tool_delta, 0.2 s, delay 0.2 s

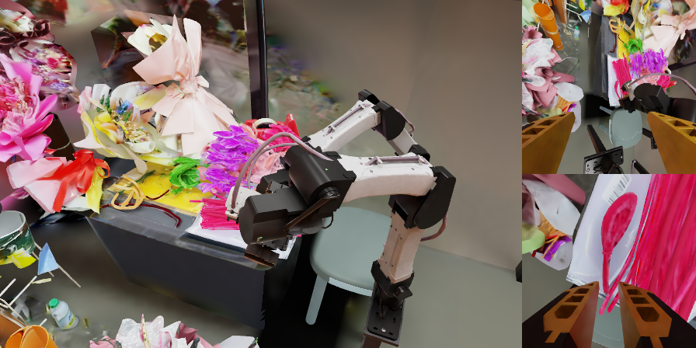R 43 865 702, -21 98 -3, -16 -1 99, 23. L -5 611 509, -40 75 53, 32 -43 84, 94. Camera 931, -1 68 73, 100 1 0

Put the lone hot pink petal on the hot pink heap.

R509495508501503503499 L500500500500500500500
